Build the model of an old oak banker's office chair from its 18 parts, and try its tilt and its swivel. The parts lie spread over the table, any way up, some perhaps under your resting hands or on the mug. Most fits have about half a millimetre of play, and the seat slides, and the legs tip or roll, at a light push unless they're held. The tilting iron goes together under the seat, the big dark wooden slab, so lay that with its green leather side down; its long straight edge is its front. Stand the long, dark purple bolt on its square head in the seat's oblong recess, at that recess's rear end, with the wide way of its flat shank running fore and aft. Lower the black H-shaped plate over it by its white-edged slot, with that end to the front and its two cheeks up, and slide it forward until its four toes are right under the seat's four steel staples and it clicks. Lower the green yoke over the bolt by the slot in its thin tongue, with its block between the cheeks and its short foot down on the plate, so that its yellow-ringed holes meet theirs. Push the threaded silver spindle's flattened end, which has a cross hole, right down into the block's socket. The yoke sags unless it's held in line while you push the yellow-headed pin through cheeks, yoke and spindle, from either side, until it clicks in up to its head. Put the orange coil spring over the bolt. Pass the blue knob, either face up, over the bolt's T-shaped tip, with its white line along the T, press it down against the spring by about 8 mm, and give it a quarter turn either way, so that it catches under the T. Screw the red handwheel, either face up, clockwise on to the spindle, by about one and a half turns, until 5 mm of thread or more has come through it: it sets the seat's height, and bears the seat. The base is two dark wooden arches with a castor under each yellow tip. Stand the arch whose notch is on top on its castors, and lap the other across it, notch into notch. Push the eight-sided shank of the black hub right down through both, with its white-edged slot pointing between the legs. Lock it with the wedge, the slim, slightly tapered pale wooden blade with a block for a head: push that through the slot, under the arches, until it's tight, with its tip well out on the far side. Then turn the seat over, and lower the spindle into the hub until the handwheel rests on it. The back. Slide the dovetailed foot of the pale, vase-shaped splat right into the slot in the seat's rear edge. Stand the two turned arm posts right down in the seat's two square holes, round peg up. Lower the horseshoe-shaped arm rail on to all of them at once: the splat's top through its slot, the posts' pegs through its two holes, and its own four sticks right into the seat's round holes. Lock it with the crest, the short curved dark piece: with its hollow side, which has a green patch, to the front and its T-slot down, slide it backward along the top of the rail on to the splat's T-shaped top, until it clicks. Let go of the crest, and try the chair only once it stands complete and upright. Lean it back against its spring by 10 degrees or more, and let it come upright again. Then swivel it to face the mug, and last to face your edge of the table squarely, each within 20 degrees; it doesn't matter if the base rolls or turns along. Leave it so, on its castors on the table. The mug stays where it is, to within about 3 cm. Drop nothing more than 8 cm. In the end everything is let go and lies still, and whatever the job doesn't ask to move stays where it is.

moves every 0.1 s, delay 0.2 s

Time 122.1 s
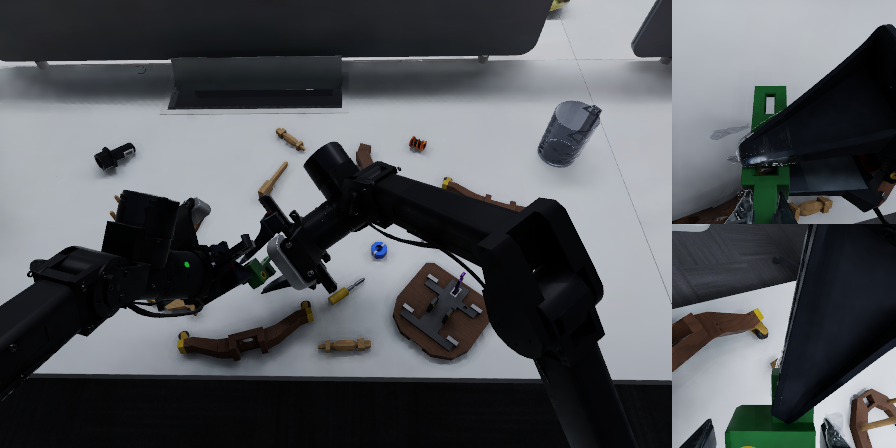C557 R464652328417540461444442559052 L464649326547579539580443519010

R508496505
R515493508
R522490510500502499500
R525488510
R532487511493511491500
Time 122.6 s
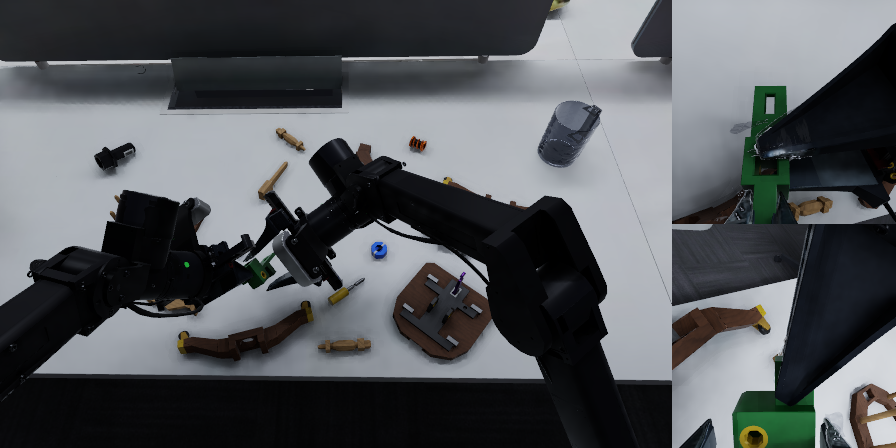C557 R467651330417541462444442560052 L464649326547579539580443519010

R539488511487520482500
R546490514481532475500 L512500497502502501490
R551494515478540472500 L523500495505505503490
R554497516477546473500 L544497493514513508491
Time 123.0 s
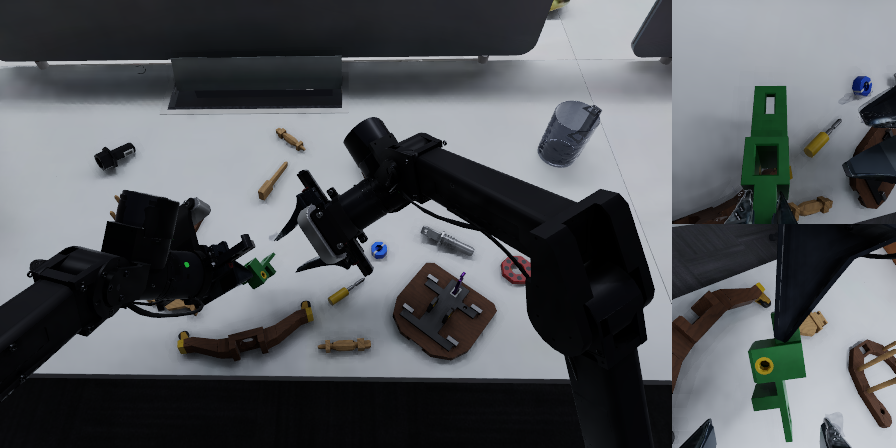C557 R479646334417549472449456573052 L464649326547579539580443519010

R554497517478548475500 L556495494522518512491
R555498516479551478500 L567492493531524515491
R556499515480553481500 L570490495537526516491
R558498514483554484500 L573488495540526514491
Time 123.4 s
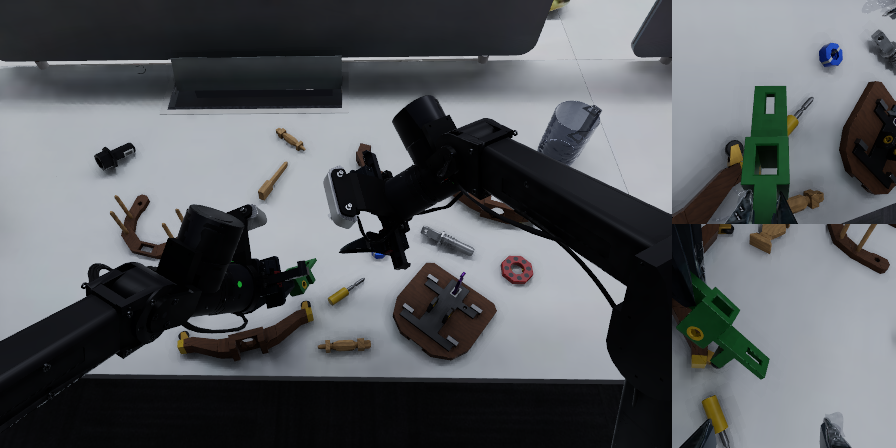C557 R498642340429571500488489599052 L482649322546577544587452492010

R560497515485555486500 L574486496541525511491
R564497515488557489500 L571487497537520507491
R568496515490558491500 L569488497533516504491
R568495515494553493500 L557495498521509501491
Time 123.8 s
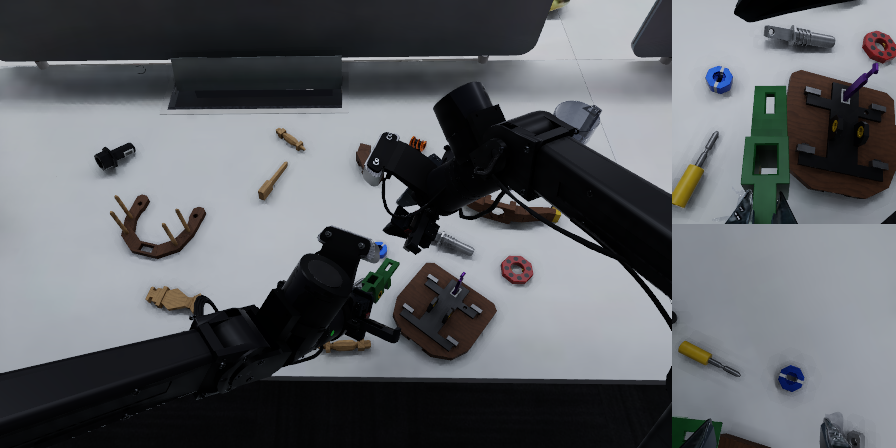C557 R519640345453585524551504586052 L509648318551563558582483446010

R566494514496548494500 L546500498511503499491
R556495512498537495500 L528505500505500498491
R548495510500527496500 L514509503503498498491
R534495508501517497500 L506504503502498498491
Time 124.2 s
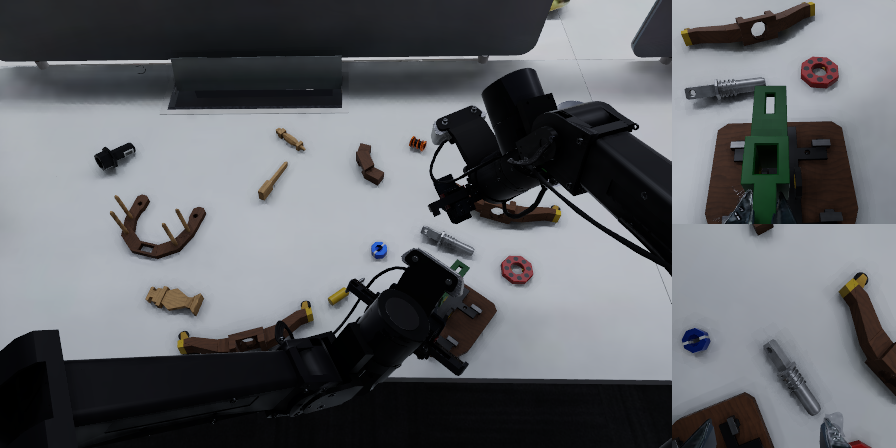C557 R542638350480590538592503539052 L529649316557552563574499433010

R525495506501511498500 L503498503
R515497504501505498500 L502495503
R508499502501502498500 L502496503
R505499502 L502496502
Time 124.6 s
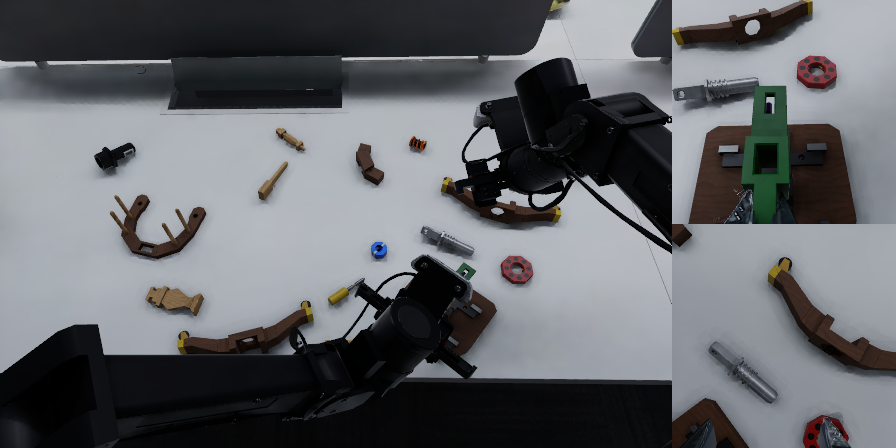C557 R552636353489591541598503520052 L531652317557551564575500433010

R504500502 L502496502
R504500502 L501496502
R504500502 L501496503
R504500502 L502496503
R504500502 L502496503
R504500502 L501496503
R503500502 L501496503
R502500502 L501496503
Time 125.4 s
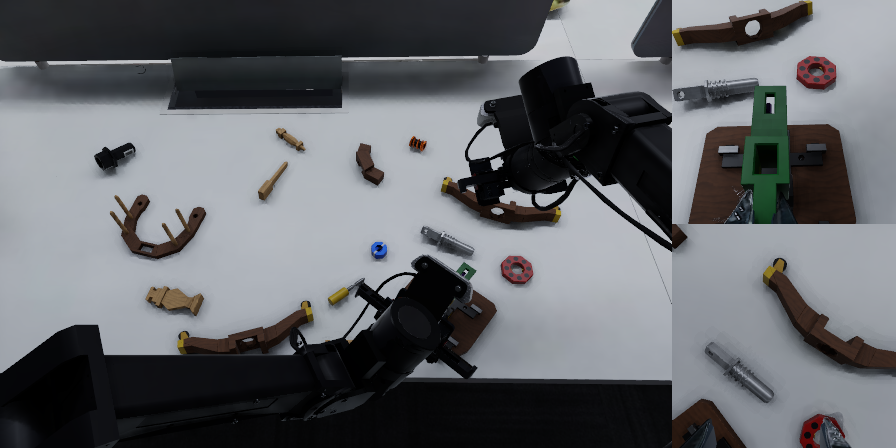C557 R553636353490590541598502519052 L531652317557551564575500433010

R501500502 L501496503
L502496503
L501497502
L501498501
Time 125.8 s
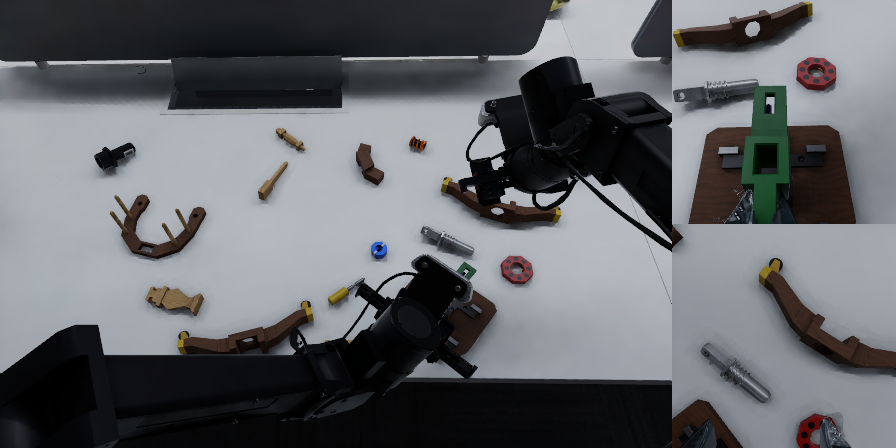C557 R554636353491590542598501518052 L531651317557551564575500434010

L501499501
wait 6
L500502500
L500505500499499500490
L500505500
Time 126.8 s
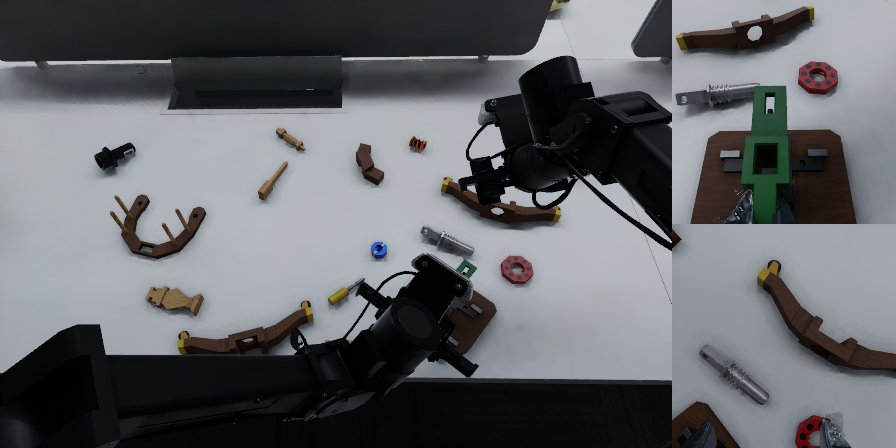C557 R554636353491590542598501518052 L532651317557550565575500434010

L499504500
hold
hold
hold
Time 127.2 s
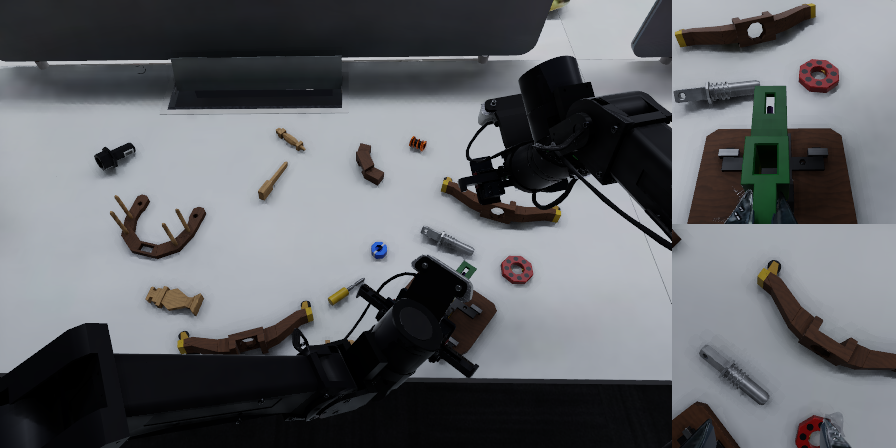C557 R554636353491590542598501518052 L532652317557550565576500435010

L499501499
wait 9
L499500499
hold
hold
hold
hold
hold
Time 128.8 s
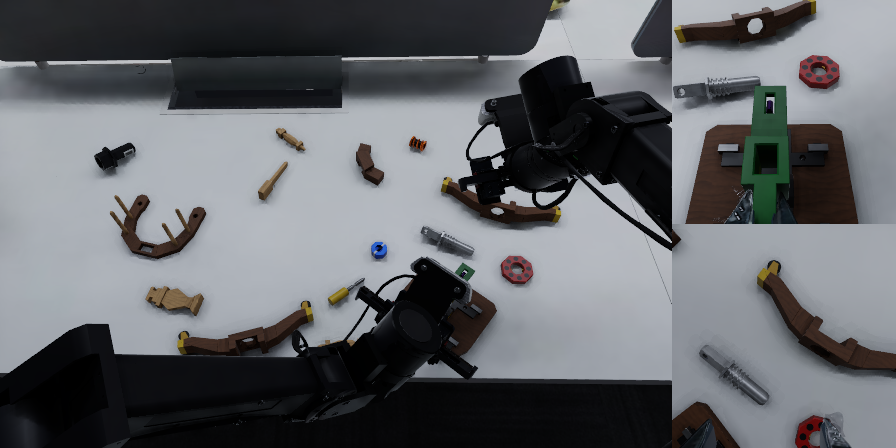C557 R554636353491590542598501518052 L531653317556550565576500435010

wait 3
L501500500
L501499501
hold
hold
L501498501
L501498501
hold
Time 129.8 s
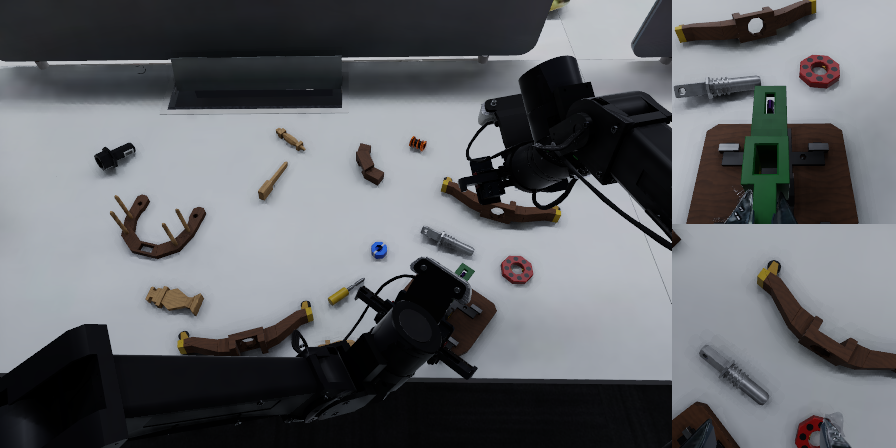C557 R554636353491590542598501518052 L531653317556551565576500435010

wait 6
L501505500
L501509500
L501508500
L500510500
L500510500
L500512500
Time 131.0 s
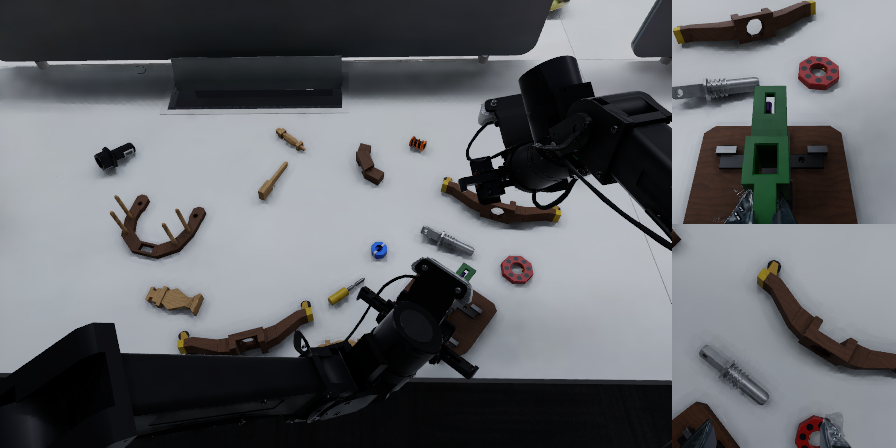C557 R554636353491590542598501518052 L532653317557550565576499435010

L500509500
L500509500
L500510499
L500511499
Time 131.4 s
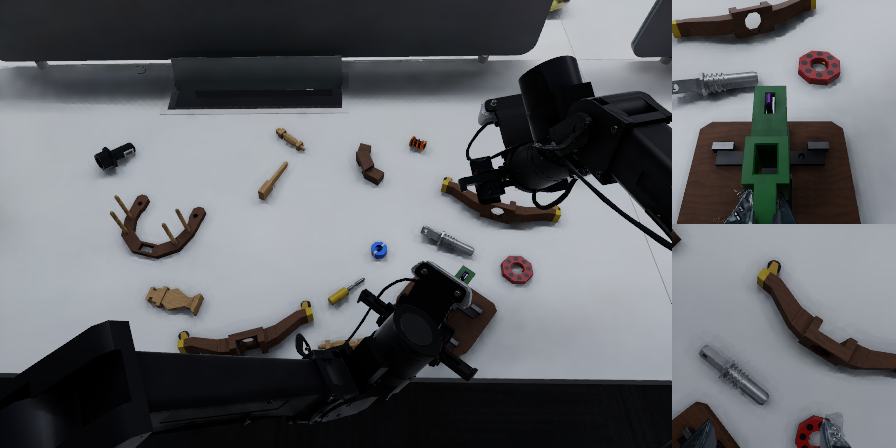C557 R554636353491590542598501518052 L532656317557550566576499435010

L500508499
L500505500
L500504499
L499504499
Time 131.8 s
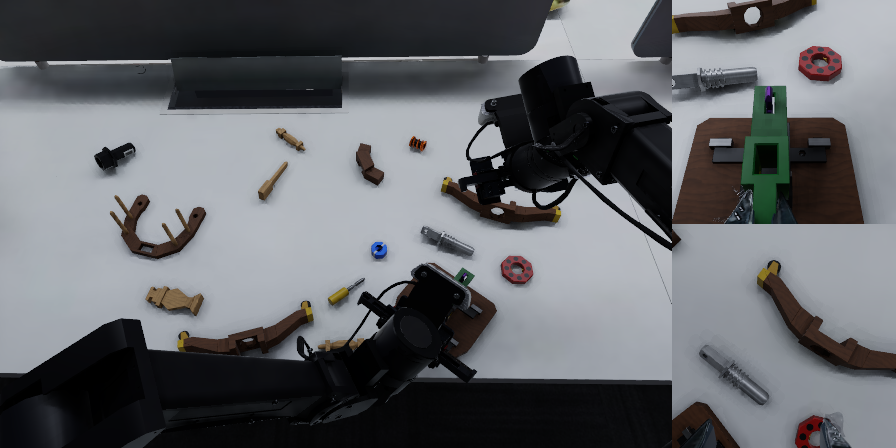C557 R554636353491590542598501518052 L532658317557550566576499435010

L499504499
L500504499
L500504499
L500504499
L500504499
L499504499
L500504499
L500503499
L500503499
L500503499
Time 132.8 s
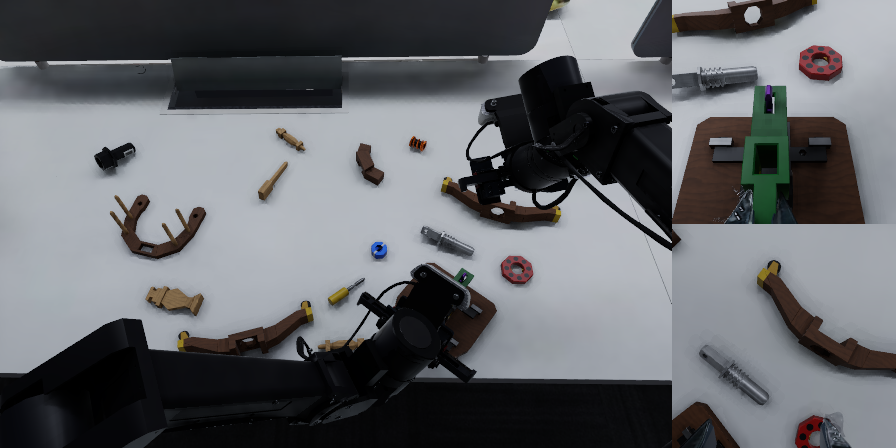C557 R554636353491590542598501518052 L532658317557550566576499435010

L500503499
L500503500
L500502500
L500502499
L500502499
L500502499
L500502500
L499503500
L498504500500502500490
L498504499
L499503499
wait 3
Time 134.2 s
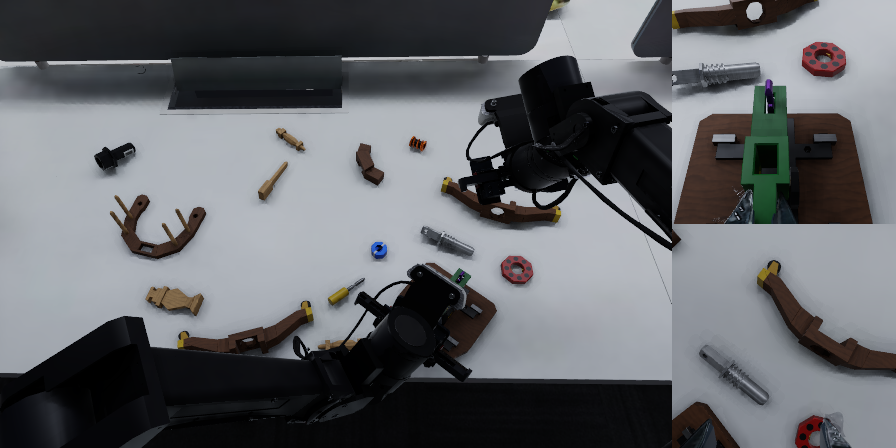C557 R554636353491590542598501518052 L531659318557550565576499435010

L500501498
L501501498
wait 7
L500502500
L500504500
L500505500
L500505500
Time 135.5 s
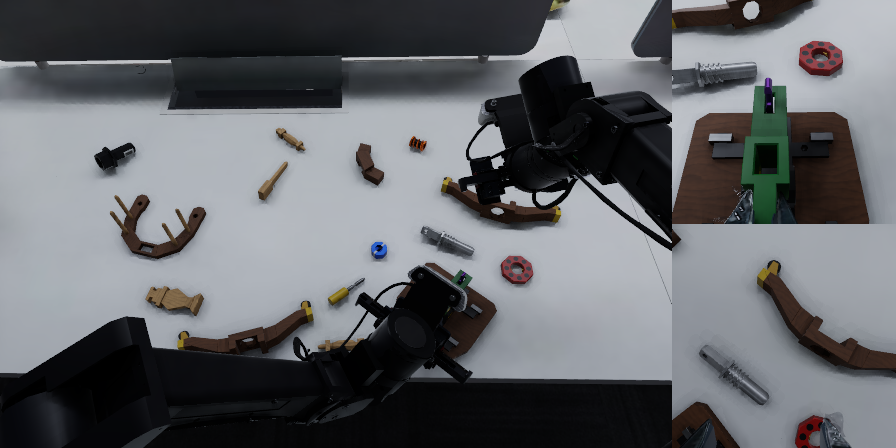C557 R554636353491590542598501518052 L532659317557550565575499434010

L499506499
L499507499
L499508499
L500507499
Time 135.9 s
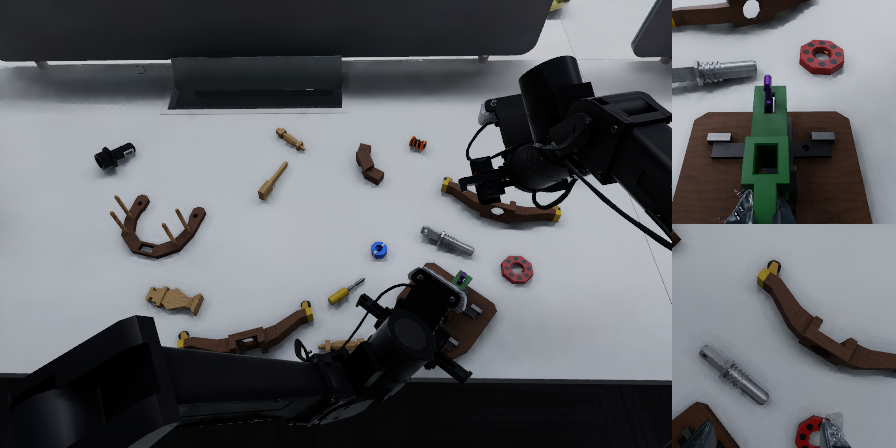C557 R554636353491590542598501518052 L532661317557550565575499434010

L500506499
L500506499
L500506499
L500506499
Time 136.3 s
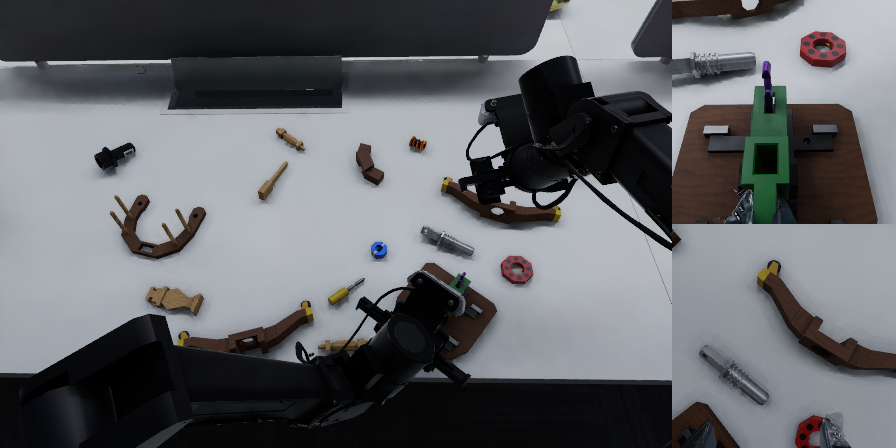C557 R554636353491590542598501518052 L532663317557550565575499434010

L499504499
L499503499
L499502499
L499501499
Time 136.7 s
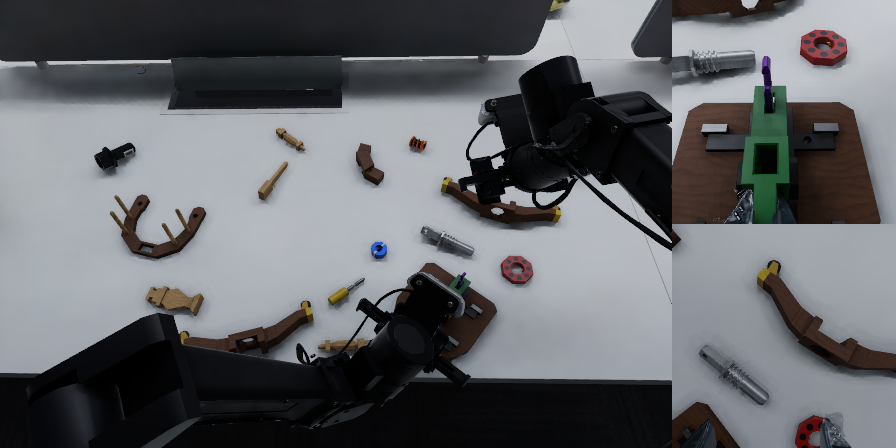C557 R554636353491590542598501518052 L532664317557549565575499434010

hold
L499501499
L499501499
L499501499
L499501499
L499501499
L499501499
L499501499
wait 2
